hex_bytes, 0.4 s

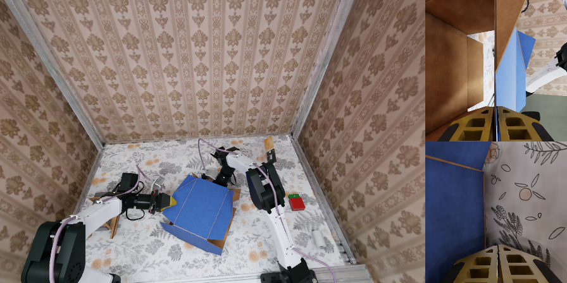R 1 881 466, -40 86 -31, 35 45 82, 0. L -164 743 350, 95 31 8, 32 -94 -12, 3. Camera 896, -1 74 67, 100 1 0

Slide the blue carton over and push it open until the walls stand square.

81F8337287FB807800FFF7FC807801800800800FFF
